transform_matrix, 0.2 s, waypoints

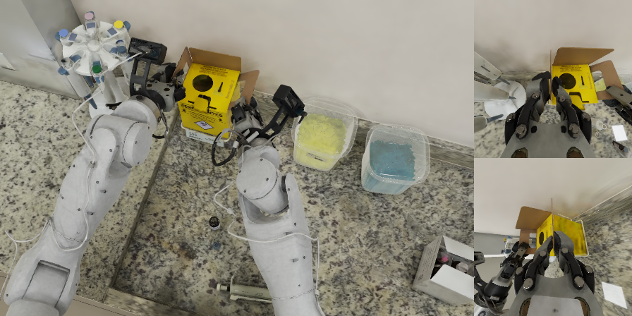R 683 101 197, 85 43 -31, -2 -57 -82, 2. L 692 248 221, 89 -9 -44, -3 -99 14, 2. Camera 173 -39 1146, 37 11 -92, 28 -96 0
right matrix: 0.532 -0.016 0.847 0.683 -0.701 -0.569 0.429 0.101 0.475 -0.822 -0.314 0.197; gripper: 0.002
left matrix: 0.449 -0.032 0.893 0.692 0.113 -0.989 -0.092 0.248 0.886 0.142 -0.441 0.221; gripper: 0.002

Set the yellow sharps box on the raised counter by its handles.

right matrix: 0.523 -0.006 0.852 0.683 -0.702 -0.570 0.426 0.101 0.483 -0.822 -0.302 0.221; gripper: 0.000
left matrix: 0.438 -0.030 0.898 0.692 0.116 -0.989 -0.090 0.250 0.891 0.143 -0.430 0.244; gripper: 0.000
